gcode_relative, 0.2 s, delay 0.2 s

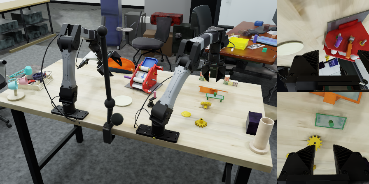R 401 -439 144, 4 -7 -100, 21 -97 8, 40. L 373 151 119, 15 -62 -77, 92 -19 34, 92. Camera -879 -484 740, 81 31 -49, 36 -93 0

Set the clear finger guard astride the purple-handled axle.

T1 G91 G1 X-0.3 Y-1.0 Z-15.1 A1.0 B1.5 C-0.3 S40.0
T2 G91 G1 X0.0 Y0.0 Z0.0 A0.0 B0.0 C0.0 S93.4
